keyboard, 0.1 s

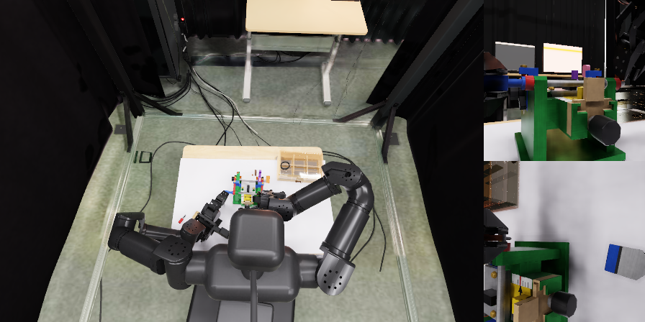R 115 1199 436, 3 86 51, -100 0 6, 6. L -71 1222 453, 55 0 83, 0 100 0, 18. Camera 1337, 1 89 46, 100 -1 0

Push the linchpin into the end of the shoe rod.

R> r2 w1 x6 L> x18
